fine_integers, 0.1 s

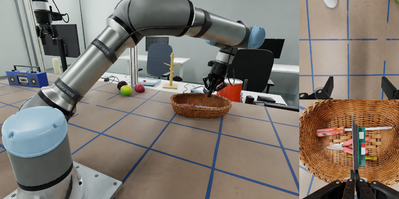R 704 -647 127, -9 23 -97, 34 -91 -24, 3. L 479 221 356, 2 -3 -100, 0 -100 3, 87. Camera -184 -728 420, 84 40 -36, 43 -90 1
70448,-64732,12743,-28523,-5216,664,285,47920,22066,35576,31127,70,252,8719

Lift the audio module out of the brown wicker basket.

70397,-64873,13102,-28557,-5210,622,0,47919,22066,35577,31127,70,252,8780
